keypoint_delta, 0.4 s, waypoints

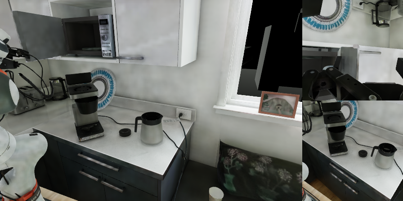R -729 90 960, -6 37 93, -100 1 -6, 87. Camera 649, -1 35 94, 100 2 0

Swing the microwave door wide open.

R528508518515500493515500508
